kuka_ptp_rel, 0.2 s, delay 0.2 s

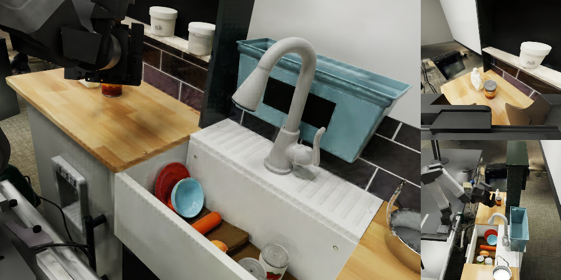R joints 17 74 19 33 -31 -11, 291 170 211, 61 72 -33, 76 -65 -1, 70. Camera -26 -315 442, 69 50 -52, 65 -74 15

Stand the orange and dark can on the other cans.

PTP_REL {A1 1.49, A2 3.79, A3 1.82, A4 2.56, A5 1.51, A6 0.61}
